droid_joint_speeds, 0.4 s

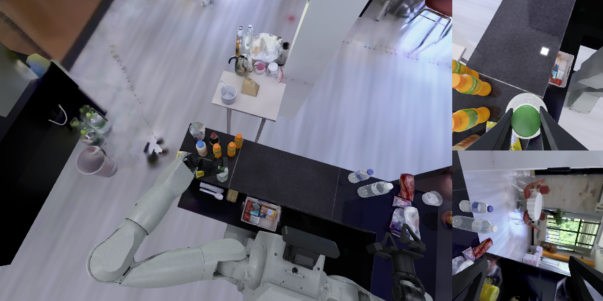R joints 23 -72 -91 155 1 -47 89, 274 -319 484, 94 0 -35, 35 0 94, 89. L joints 29 129 -40 -129 73 7 51, 354 362 263, 23 -59 -77, -94 -35 -2, 28. Camera 117 264 1340, 29 9 -95, 30 -95 0

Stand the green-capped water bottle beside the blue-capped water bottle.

[0.00, 0.00, 0.00, 0.00, 0.00, 0.00, 0.00, 0.01, -0.18, -0.22, 0.40, -0.16, 0.13, 0.35, -0.28, 1.00]
